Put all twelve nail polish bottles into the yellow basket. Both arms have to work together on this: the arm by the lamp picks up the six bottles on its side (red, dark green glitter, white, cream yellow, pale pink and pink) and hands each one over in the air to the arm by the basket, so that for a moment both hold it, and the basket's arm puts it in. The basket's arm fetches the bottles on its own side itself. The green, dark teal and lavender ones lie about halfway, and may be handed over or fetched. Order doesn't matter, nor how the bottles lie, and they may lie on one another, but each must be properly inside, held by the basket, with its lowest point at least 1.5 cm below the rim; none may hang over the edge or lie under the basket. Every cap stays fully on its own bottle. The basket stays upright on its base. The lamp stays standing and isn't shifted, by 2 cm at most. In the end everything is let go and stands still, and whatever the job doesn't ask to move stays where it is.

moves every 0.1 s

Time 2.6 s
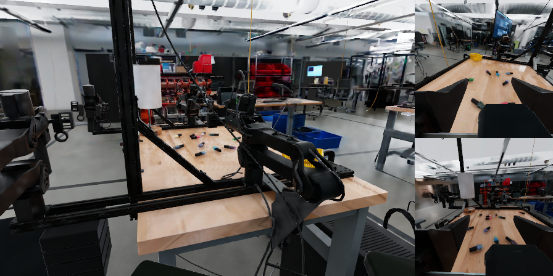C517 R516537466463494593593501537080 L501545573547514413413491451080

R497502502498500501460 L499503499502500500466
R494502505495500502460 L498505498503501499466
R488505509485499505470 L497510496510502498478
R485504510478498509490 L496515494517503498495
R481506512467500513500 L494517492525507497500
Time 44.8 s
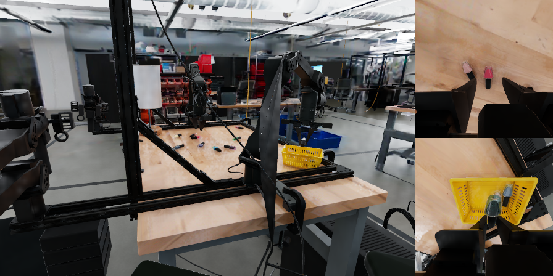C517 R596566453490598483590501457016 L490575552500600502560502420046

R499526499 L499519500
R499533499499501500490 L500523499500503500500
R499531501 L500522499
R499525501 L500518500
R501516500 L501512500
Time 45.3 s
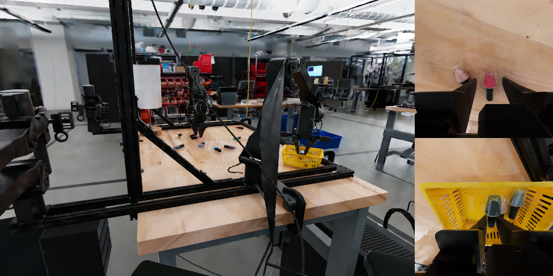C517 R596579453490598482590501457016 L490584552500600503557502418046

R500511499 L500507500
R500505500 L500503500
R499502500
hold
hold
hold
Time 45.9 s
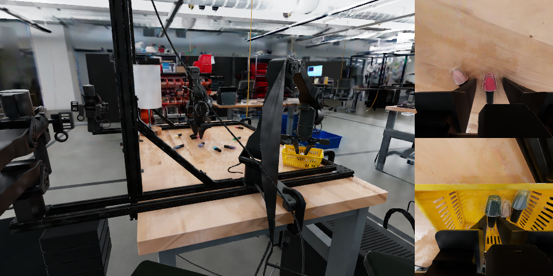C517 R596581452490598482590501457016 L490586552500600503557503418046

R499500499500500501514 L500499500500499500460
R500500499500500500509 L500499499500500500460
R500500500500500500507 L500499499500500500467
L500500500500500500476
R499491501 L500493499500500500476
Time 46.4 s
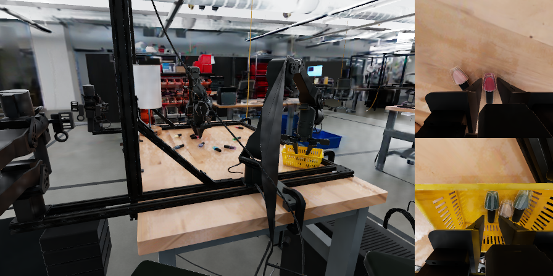C517 R596581453490598482590501457025 L490585552500600503558502418025

R500483500 L500486499500500500476
R498468503 L503474497
R497457505 L506466496
R496464506 L506471495
R495477505 L505481496
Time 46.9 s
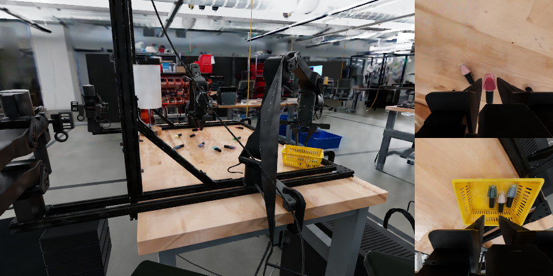C517 R595565454490598482590501457025 L492573551500600503558503418025

R496491503 L503492497
R499496502 L501498499
hold
hold
hold
hold
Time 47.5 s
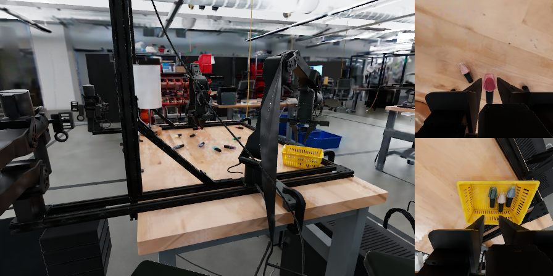C517 R595564455491598482590501457025 L492572551500600503558503418025

R499498503501500499513 L502496499498502501490
R496496505502500499513 L505490496495504501490
R491493509505499497509 L511482492488511500490
R488490514508498496500 L516476489483517499490
R482487521513497494500 L526473486476524495490
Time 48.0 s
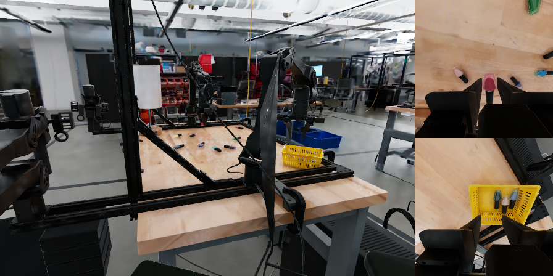C517 R591560459495599490591500459037 L498565548500599485542486410025

R478485526517496492500 L531472483471530491490
R472485531522495491500 L534475482469531484490
R470485533524494490500 L534477482470531480490
R468485535526492491500 L533480482472529474490
R468486535527490492500 L533480481472527470490
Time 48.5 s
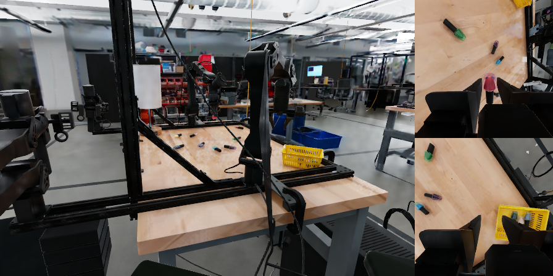C517 R576553475509595530595501468037 L515553539509577437482439423025

R468488534528490493500 L532482481474525465490
R468489533527489494500 L532484482477522462490
R468490533527488495500 L530484482479519459490
R468490534527487496500 L530485482480516457490
R468491535527486497500 L528487482483512457490
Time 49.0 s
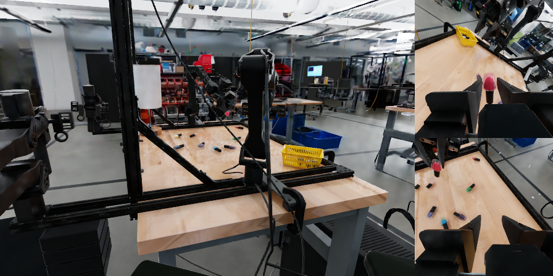C517 R558548493503565576600505492037 L532545529523533408415460465025

R469493534527485498500 L525486481484509456490
R470494535527484499500 L520489482488505463490
R470495536526483499500 L515491484491503470490
R472496537524484499500 L509493487495502482490
R475498537522485499500 L506494489497501489490
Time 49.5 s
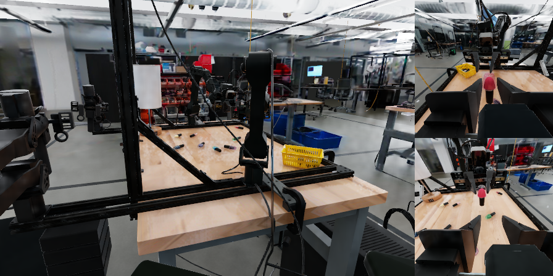C517 R545546510482530593598503519037 L539541523527511404404498473025

R481501535515489500500 L502498494499500496490
R487504533508494500500 L500499498
R492501528504498500500
R494505523
R496504515
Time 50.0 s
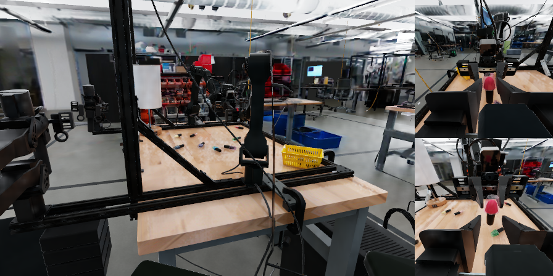C517 R539548523474520594596501527037 L539541522527510404404500473025

R497503510
R499501504
hold
hold
hold
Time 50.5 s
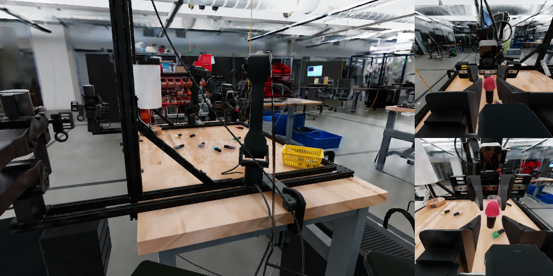C517 R539548525474520594596501527037 L539541522527510404404500473025

R499500500500500499462
R498501499500500500463
R499500500500500500475
R500502499499500500485
R500500500500500500485
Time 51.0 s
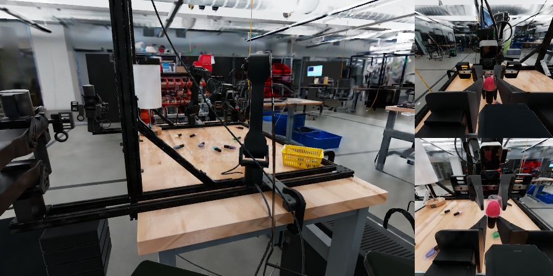C517 R538548525474520594596501526016 L539541522527510404404500473025

R500501500500500500485
hold
hold
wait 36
L500499500500500500522
L500500501500500500522
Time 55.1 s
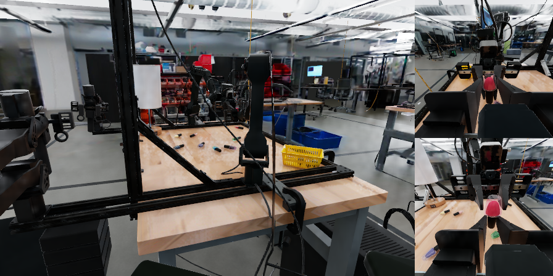C517 R538549525474520594596501526016 L539540522527510404404500473034

L500500500500500500519
hold
R501497496 L499500506
R503498491 L497501513
R506497479498501500490 L491501524502500510500
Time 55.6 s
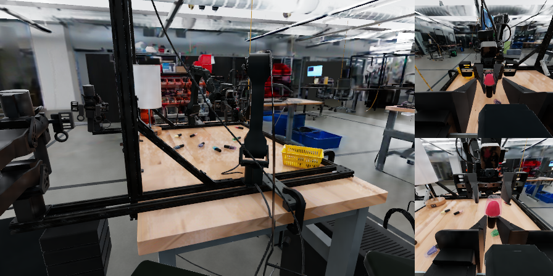C517 R539548522475521594597501526016 L539540525527510404404499473045

R509495470496503500490 L486503531504499520500
R517498460488508500490 L478507534507497534500
R522499454482512500490 L472512533510495543500
R528503450477515500490 L468513530512492548500
R531505450474516500490 L467515528514490547500
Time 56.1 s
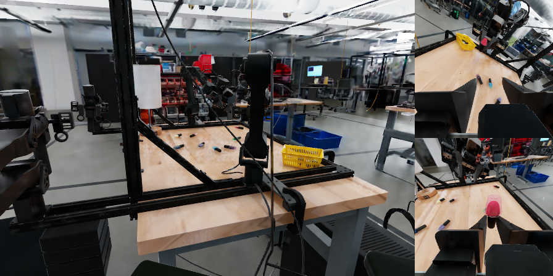C517 R550548502491547588600505507016 L526543541520538410427445460045

R533504452473516501490 L466517527517485546500
R532505452473516502490 L466518525518483545500
R534507453472515503490 L466519524520479542500
R533508454471514504490 L466519523522476539500
R534509454470513505490 L464520522524473535500
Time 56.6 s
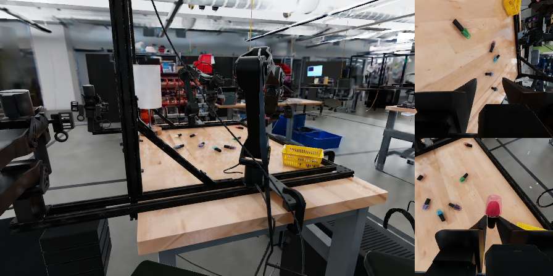C517 R568551478508583555598504479016 L508552552508574433497433426045

R534510455470513506490 L465521522526471532500
R534513456470511508490 L465522521527468526500
R533515457469510510490 L465524521529465523500
R529516462471509511490 L467526519529464516500
R526517467473507511490 L469528519529464511500
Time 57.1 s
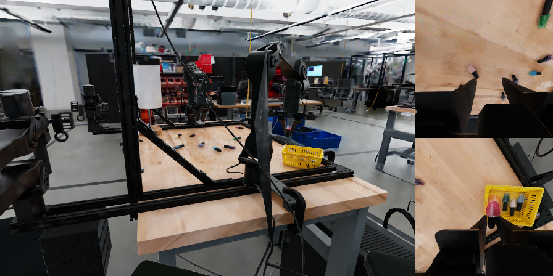C517 R584557458501600504592501461016 L491563562499597476563482425045

R520518475479505511490 L475526514525470505500
R515517482483504509490 L482524510521474502500
R508514490490502506490 L490519505512485500500
R504510495495501503490 L495514503507491499500
R501506499 L499507501503498499500
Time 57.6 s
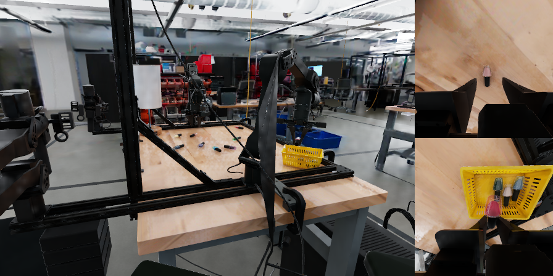C517 R590564451490598483590502457016 L484573565500600501584501446045

L499503501
hold
hold
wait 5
R500507501 L500506499
R499515501 L500512500500500501500
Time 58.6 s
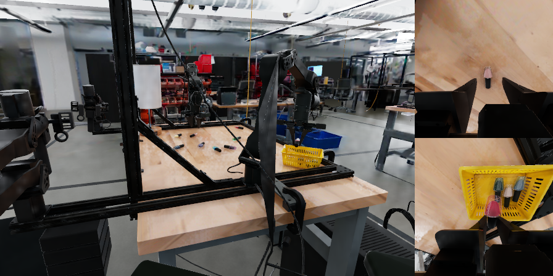C517 R590566452490598483590502457016 L484574565500600502584501446045

R499525501 L500519499
R499532500 L500524499
R501529500 L500523500
R499525500 L500518499
R500515500 L500512500
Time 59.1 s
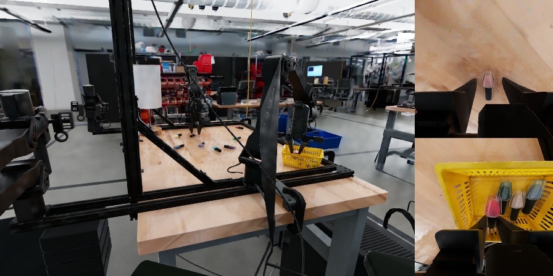C517 R589579452490598483590502457016 L484584565500600502584501446045

R500510500 L500507500
R501504500 L500503500
R501502500
hold
hold
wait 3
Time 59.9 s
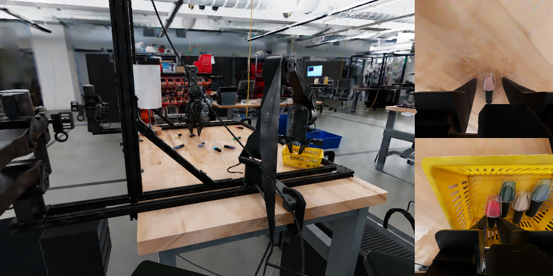C517 R589581451490598483590502457016 L484586566500600502584501446045

R500500500500500499514 L500500499500500500460
R500500500500500499509 L500499499499500500460
R500499500501500500507 L499500500500501500467
L500500500500500501476
R499491500 L500493500500500501476
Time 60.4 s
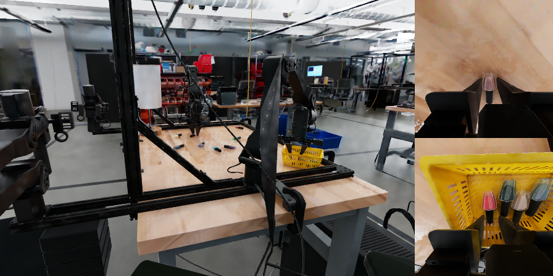C517 R589581451491598483590501457025 L485585565499600501584501446025

R499483501 L501486500500500500476
R499467504 L503474498
R496457505 L505465496
R496463507 L506471495
R495477505 L505482495
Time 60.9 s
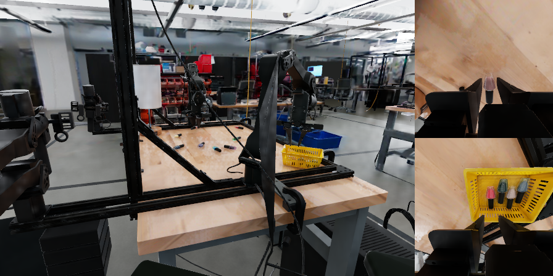C517 R588565453490598483590501457025 L486573564499600502584502446025

R497490504 L503492497
R499497501 L501497499
R500499501
hold
hold
hold
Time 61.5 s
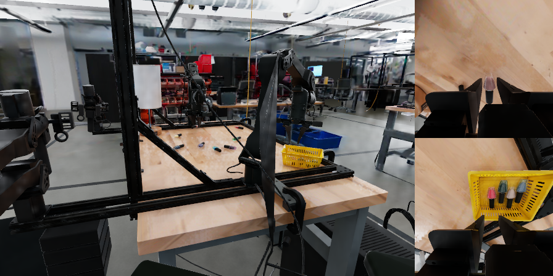C517 R588564454491598483590501457025 L487572563499600502584502446025

R500498503501500499513 L502495498498502500490
R498497504501500499513 L504491496496505500490
R494493509504499498509 L512484492490512500490
R491491513507499497500 L517478486485518500490
R487488519511498495500 L525475480478526496490
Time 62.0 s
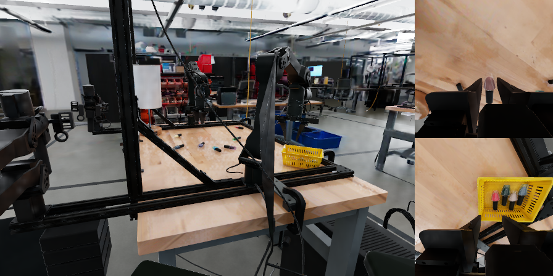C517 R585561458494599490591501458037 L492565559499599486572491431025

R484487523514497493500 L530473477474532492490
R479485527518495492500 L533476476473534486490
R477486530522494492500 L532478476473534482490
R475486532524493492500 L532481476474533476490
R474487533525493492500 L533482476475531473490
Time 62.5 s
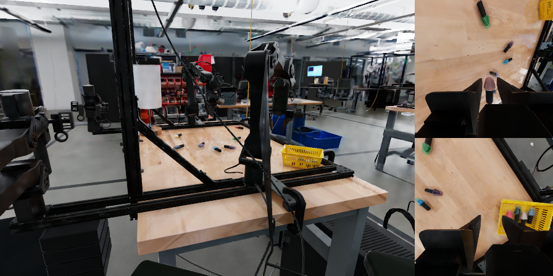C517 R574554472506597525594503467037 L509554548505582443515443419025

R474488532525492493500 L532484476477528468490
R474488533526491494500 L531486477478526465490
R474490532525489495500 L530485476479523462490
R475489532526489495500 L531486476481521460490
R474491532526488496500 L529486476483517457490
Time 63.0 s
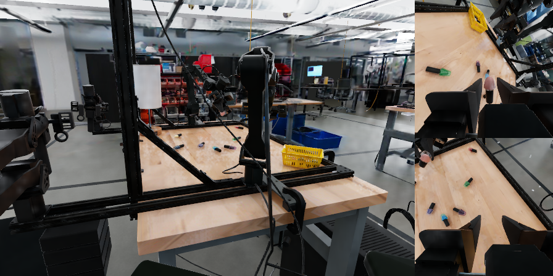C517 R561549488505575566599506486037 L525547536518549415443435451025

R475492532526487497500 L528487477484515455490
R475494533525486498500 L526488476487511455490
R474493534525486498500 L524489477488509456490
R476494534524486498500 L518491480491505463490
R476496534523485499500 L514492482493503469490
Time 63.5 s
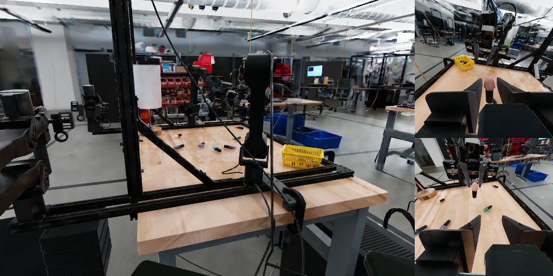C517 R548546505487540591599505512037 L537542525525516405405486472025

R479499535520486499500 L508493486496502481490
R482499535518488499500 L505495490498501489490
R486503531510493500500 L502497494499500496490
R491503529504497500500 L500500497
R493503524
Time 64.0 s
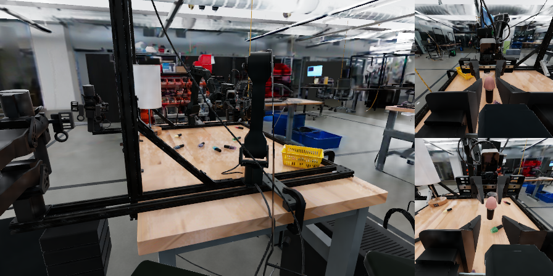C517 R540547520474521594596501526037 L540540522526510404404499473025

R495505519
R496502513
R498501509
R499501505
R500500502
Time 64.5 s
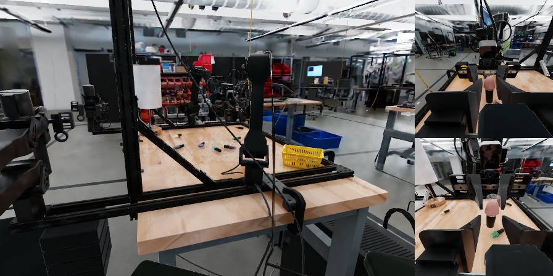C517 R539548525474521594596501527037 L539540522526510404404499474025

hold
R499502500
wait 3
R499501499500500500462
R498502498500500500462
R499501499500500500475
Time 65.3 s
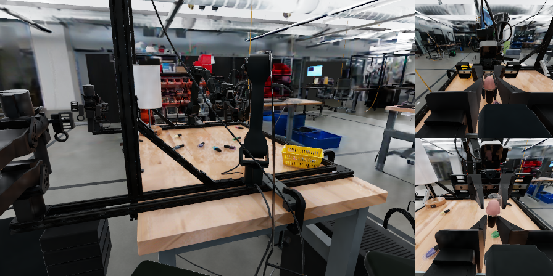C517 R538548525474521594596501526016 L539540522526510404404499473025

R500500500500500500485
R500499500500500500485
R500500500500500500485
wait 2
L500500500501500500522
L501499500500500500522
L501500500500500500519
hold
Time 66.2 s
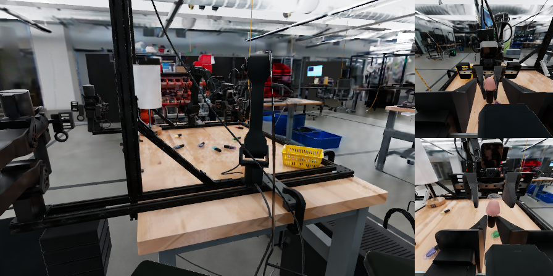C517 R538549525474521594596501526016 L540540522526510404404499473045

R502499498 L498500506
R501498495 L496499511
R502499488 L497501524501497508500
R504497483 L497501532502494516500
R508496476496502500490 L499504540503488529500
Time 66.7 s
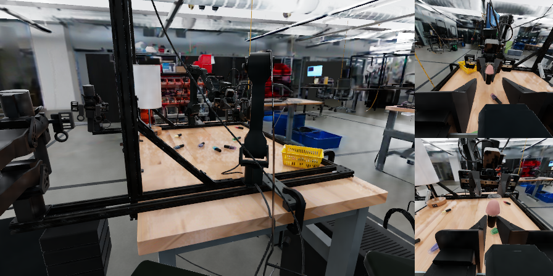C517 R540547520475521594597502526016 L538540532530516406407485468045

R510497472492505500490 L502507544504483538500
R515499467487508500490 L505511545503479542500
R519502463483510500490 L506511542502477542500
R522503462480511500490 L508511542501475541500
R523503462479511501490 L508512542501473541500
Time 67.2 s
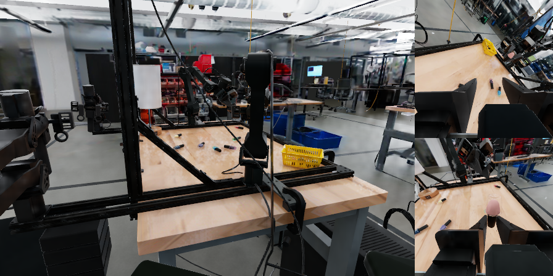C517 R550548503489546588599506509016 L540545554544544422457434438045

R524504463478511501490 L509511540499471539500
R524504465478511502490 L510512540499469538500
R525506466477511502490 L509514539498467537500
R525506466477510503490 L509513538498466535500
R526509466477509504490 L510514538498464534500
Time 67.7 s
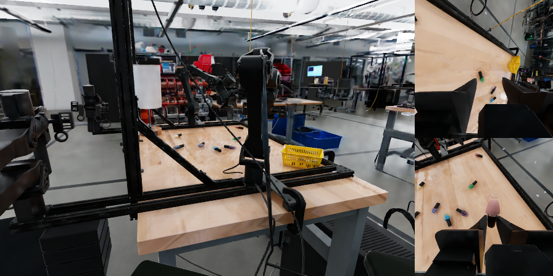C517 R563550485502577564599508488016 L544551575545571446540429442045

R525509466477509505490 L510514538499463533500
R525509467476509506490 L509514536499461530500
R524510468475508507490 L511514537500460529500
R524512469476507509490 L510517537501459528500
R524512469476507509490 L510516536501458526500
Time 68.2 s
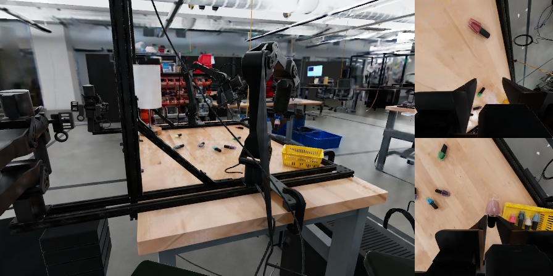C517 R575554470498596527595510470016 L548559593532590472593465493045

R523514471477506510490 L509517533502457524500
R521514473478506510490 L510518534504456523500
R518515478481505510490 L508520531505457521500
R514515483484504509490 L509520528506458520500
R509514489488502508490 L505519521506465516500
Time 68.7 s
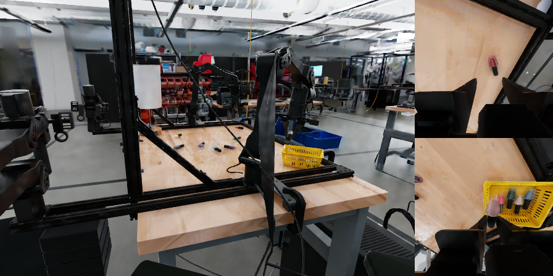C517 R585561459484599494590512458016 L552568609508600494580497560045

R506513493491501507490 L504517515506471513500
R503510497495500504490 L502513508504483507500
R501508498 L501511505502491504500
R500503499 L500506502501497502500
L501502501
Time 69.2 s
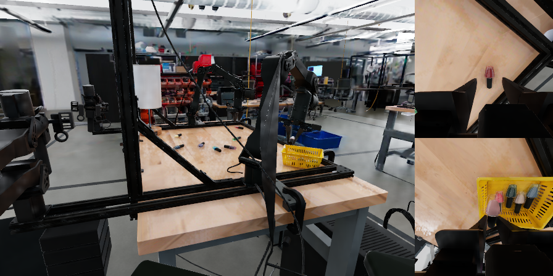C517 R586565458480597488589513457016 L552574613498600500564501577045

hold
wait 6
R501508500 L501505500
R499516499500501500490 L502511501
R499526500 L502520501500501501500
R499532500 L502525501
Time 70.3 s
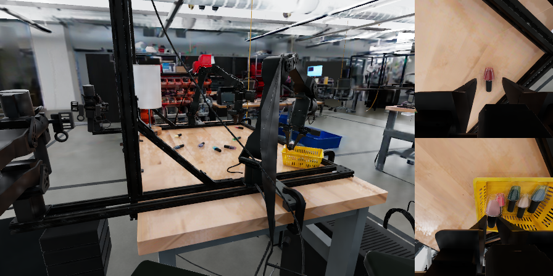C517 R586572457480597488589513457016 L553579613498600500564501576045

R499530500 L501522501
R500524500 L499519501
R500515500 L501511500
R500510499 L500507499
R500504500 L500504500
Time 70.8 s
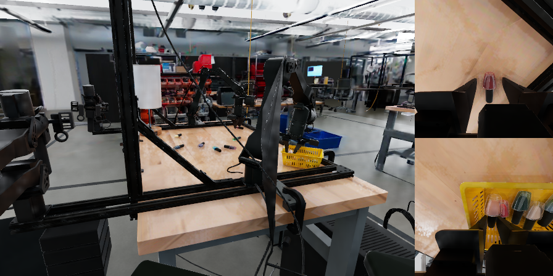C517 R585581457480597489589514457016 L553585613498600500565501576045

R499502499 L499503500
R499502499
hold
hold
hold
hold
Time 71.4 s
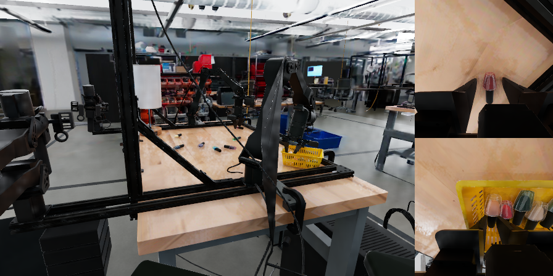C517 R585581457480597488589513457016 L553586613498600500565501576045

R501500500500501500514 L500500500500501500460
R501500500500501500509 L500500500500501500460
R500500501500500500507 L500500501500500500467
L499500501500499500475
R501492501 L500492500500500500475
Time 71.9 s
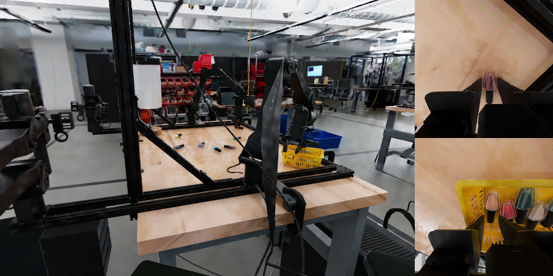C517 R586581457480597488589513456025 L553586613498600500565501576026

R501482502 L500486500500500500475
R498466503 L500474497
R496456506 L500465494
R496463507 L499471493
R496476506 L499481494
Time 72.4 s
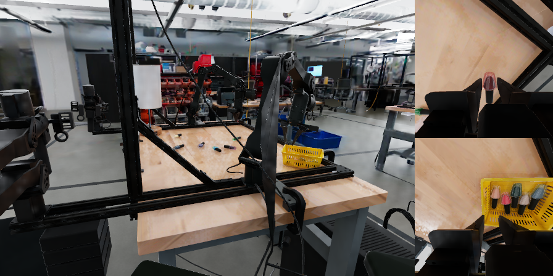C517 R584566459479597488589513456025 L553574611497600500565501576026

R498490503 L499492497
R500496502 L500497500
hold
hold
hold
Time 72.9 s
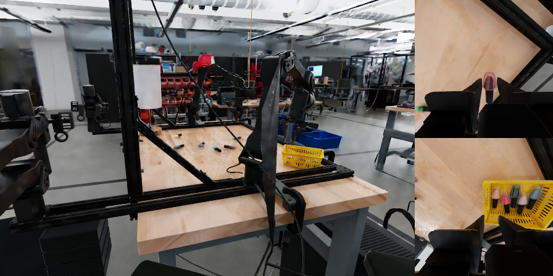C517 R584564460480597488589513456025 L553572610498600500565501576026

R500500500500500500513 L499497497500503499490
R500500500500500500513 L499493494499507497490
R500500500500500500509 L498487486496515494490
L496484481495521491490
L494481473494530486490
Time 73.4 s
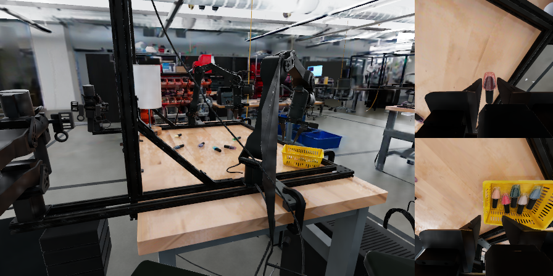C517 R584564460480597488589513456037 L552567604507600495581497559026

L492479467494537483490
R499498503501500499500 L492481463495542481490
R497497504502499499500 L492482462496542479490
R494493508505499497500 L491484462497541477490
R492491512507499496500 L491484462497541476490
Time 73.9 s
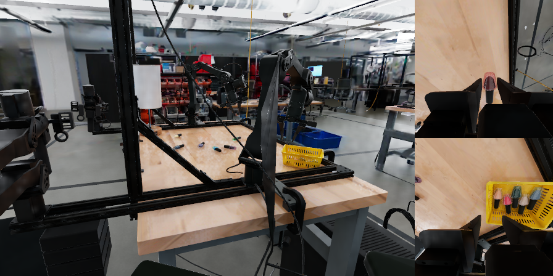C517 R583562462482598492590513457037 L549558585531591474594467494026

R488489517510498494500 L491486462499540474490
R485488520513497493500 L492486463499539473490
R481486525517496491500 L492488462500538471490
R479485528521494490500 L492487463500537470490
R476485529523493490500 L490488462501537468490
